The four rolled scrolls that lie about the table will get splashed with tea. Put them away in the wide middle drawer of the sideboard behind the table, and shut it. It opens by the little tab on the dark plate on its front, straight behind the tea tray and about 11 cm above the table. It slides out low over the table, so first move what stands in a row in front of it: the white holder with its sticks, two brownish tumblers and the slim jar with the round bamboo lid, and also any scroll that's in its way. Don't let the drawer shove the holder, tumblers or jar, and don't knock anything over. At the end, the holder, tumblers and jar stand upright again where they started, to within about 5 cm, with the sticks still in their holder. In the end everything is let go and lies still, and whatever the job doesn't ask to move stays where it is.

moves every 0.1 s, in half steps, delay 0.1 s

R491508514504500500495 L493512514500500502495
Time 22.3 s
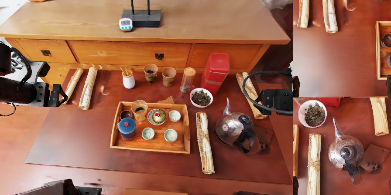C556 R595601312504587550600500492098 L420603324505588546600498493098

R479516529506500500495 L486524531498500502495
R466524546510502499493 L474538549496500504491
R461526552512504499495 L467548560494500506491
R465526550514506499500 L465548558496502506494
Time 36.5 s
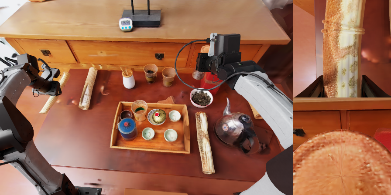C556 R562612375499555583600504498056 L383652365490593536599513493042

R549510445488486501500 L507500408
R538508456492488500500 L506494430502504498500
R538504462496486500500 L508496431
R542510462494484498500 L508504425504506500500
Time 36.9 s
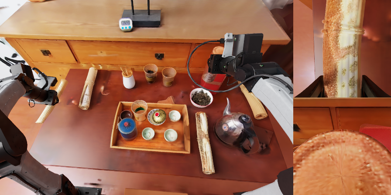C556 R570610370498557582600504499056 L383654354490593535599513492042

R556516459492482498500 L507514412502506500500
R540518468494484498500 L507504432502506500500
R539522472496482498500 L509512437502506500500
R543528474494480500500 L509522437504506500500
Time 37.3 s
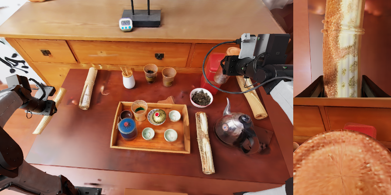C556 R582607365496557582600502503056 L382658342490594533599513492042

R561532473494480500500 L510534423
R539530478494482500500 L509520443
R531540482496480500500 L512518461502506498500
R531550488496478500500 L511522475504506498500
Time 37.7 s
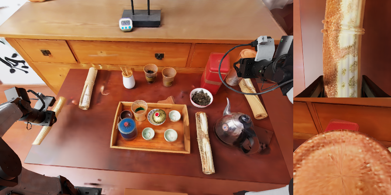C556 R594608362494558581600501507056 L382664333490594532599514492042

R550560489496478502500 L512532469504504498500
R532550496496482502500 L513524473
R520574505496480504500 L513518479
R515600515494478506500 L511516487504504498500
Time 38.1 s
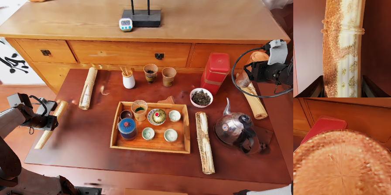C556 R604609360492556583599498511056 L382669330490594532599514491042

R525622515492480506500 L511522483
R514610507488484509500 L513520483
R500608508490484509500 L513520483
R493608512494484508500 L513522487
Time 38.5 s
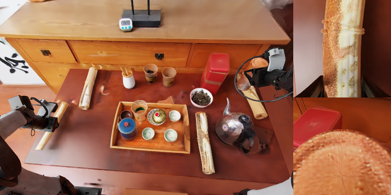C556 R610619363488555583599497516056 L382671330489594534598515491042

R495624514495484510500 L513528485
R492616504489486513500 L515526483500502494500
R488620503487488513500 L515520483498502494500
R484614505493488510500 L513512485500502494500
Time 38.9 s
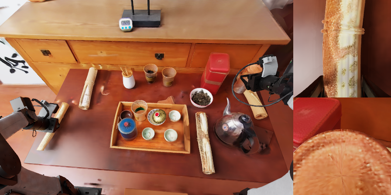C556 R611630366485554583598497520056 L382673330489593534598515490042

R484612505493488510500 L513510487500502494500
R482622497489490513500 L513510487500502494500
R482614493489490513500 L513510487500502494500
R482596491489492511500 L513510487
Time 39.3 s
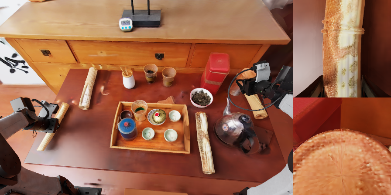C556 R612640368483552584597496522056 L382673330489593534598515491042

R481588489489492511500 L513510487
R481580489491494510500 L512508491
R481578487491492510500 L508502496
R479578485489494511500
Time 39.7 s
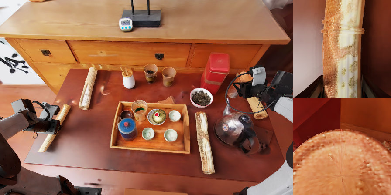C556 R612646369482552584597496523056 L383675328491594533599513490042

R479574485491494510500
R481572485491494510500
R479568485489494511500
R479562483489494511500
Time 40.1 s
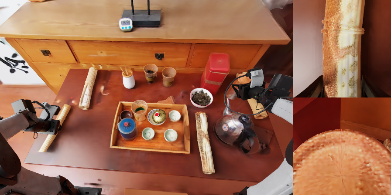C556 R612649369482552584597496523056 L383675328492594533599512490042

R479556483489494511500
R479552485491494510500
R481552485491494510500
R481552485491494510524 L500496500500500502518
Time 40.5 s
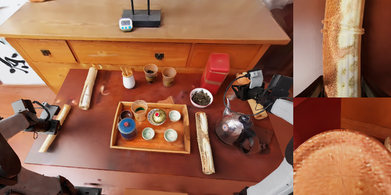C556 R612650369482552583597496523056 L383675328492594534599512490042

R479552485491494510524 L500496500500500502518
R479554483489494511512 L498496500500500502510
R481556483489494511500 L498496500
R481556483489494511500 L498496502
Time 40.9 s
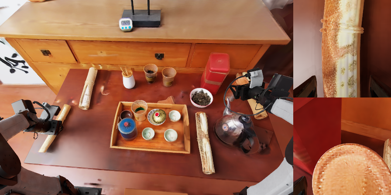C556 R612650370482551584597496524079 L384675328492594533599512489059

R481556483487496511500 L498496502
R487556481487496511500 L498494502
R493556476486496509500 L498494502
R495556476488496509500 L498494502
R493556478489496511500 L498494502
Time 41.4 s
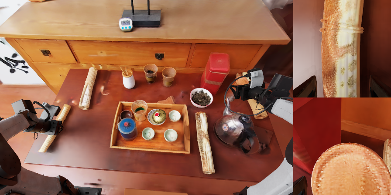C556 R612650369482551584597496524079 L384675328492594533599512489059

R485556481487494511500 L498496502
R481556481487494511500 L498496502
R481556481487494511500
R483556483489494511500
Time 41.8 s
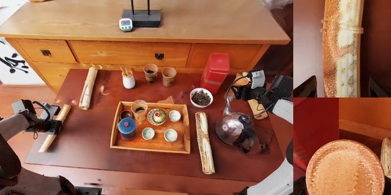C556 R613650369482551584597496524079 L384675328492594534599512489059

R483556483489494511500
R483556483487496511500
R483556483487496511500
R483556483486496509500
R483556483486496509500
R483556483486496509500
R483556483487496511500
R483556483487496511500
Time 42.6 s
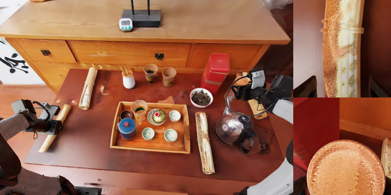C556 R613650369481551584597496524079 L384675328492594534599513490059

R483554483488496509500
R483554483488496509500
R485554483488496509500
R485550485488496509500
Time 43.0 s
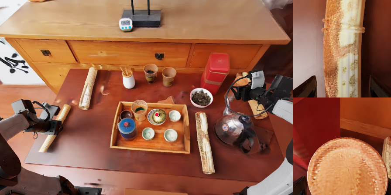C556 R613650368481551584597497524079 L383675328491594533599513490059

R485550485488496509500
R485550485488496509500
R485550485488496509500
R485550485488496509500
R487544487490498509500
R491526490494498506500
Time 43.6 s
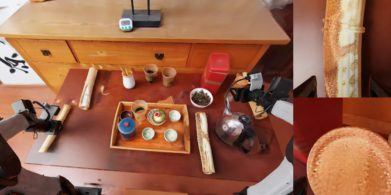C556 R612654367479553582597499525079 L383675328491594533599513490059

R496508496
hold
hold
hold
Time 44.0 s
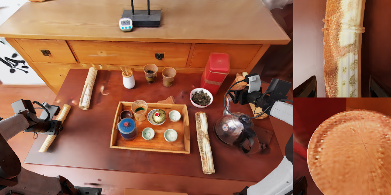C556 R611656367477554581597501526079 L383675328491594533599513490059

hold
R511486489 L500478496502500498500
R521470481 L504456492504502498500
R534430464 L509426514516506495500
R542386458508500494500 L510408536528508493500
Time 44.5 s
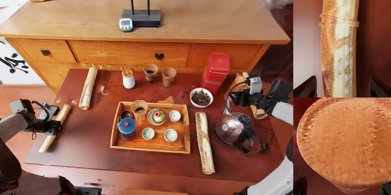C556 R613659363476558578597507525079 L384671326492594533599512489059

R530352462517498489500 L527422551531510486500
R517340471523498485500 L545444554531512482500
R500354470521498485500 L561462555529512480500
R497392484517498487500 L550476543521510483500
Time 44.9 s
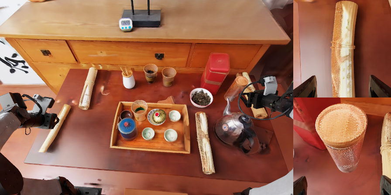C556 R616646354477559577597508523079 L386659333495588547598512488059

R489408477513500489500 L564480541521508481538
R476416463510504491500 L572486542523508481538
R465410450510506491500 L590486545525510481519
R474428461508506492500 L575506520513508479500
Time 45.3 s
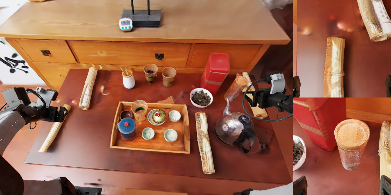C556 R614635348478558579597506523079 L394653342500580560598511484097

R466444462504510494500 L575514516509506478500
R456460456500514496500 L579514522513506479500
R443456447498516496500 L596510527517508479500
R458454464502514496500 L573514512507506482500
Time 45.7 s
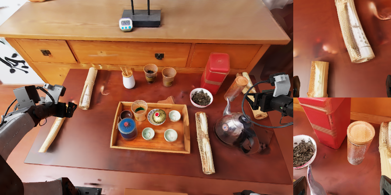C556 R608629340482558580598504519079 L404650348507572569598509481097

R460456464502516496500 L571518510505504480500
R456468456500518498500 L575516518511504481500
R441464447498520498500 L591518523513506481500
R462462462502518496500 L566526507503504484500
